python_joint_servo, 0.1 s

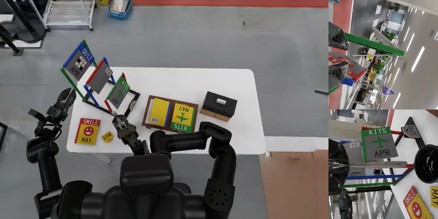R joints -64 -20 87 -123 96 -19 69, 405 177 276, 73 52 -43, -58 81 -1, 6. L joints 2 30 24 -91 48 14 -41, 547 426 277, 92 -39 9, -40 -86 31, 24. Camera 35 -48 1315, 37 -1 -93, 2 -100 2
right.servo_j([-1.110, -0.357, 1.513, -2.140, 1.683, -0.324, 1.201])
right.gripper.move(0.006)
left.servo_j([0.036, 0.526, 0.425, -1.587, 0.833, 0.240, -0.724])
left.gripper.move(0.024)

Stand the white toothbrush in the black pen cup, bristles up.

right.servo_j([-1.106, -0.355, 1.515, -2.136, 1.679, -0.319, 1.203])
right.gripper.move(0.000)
left.gripper.move(0.023)
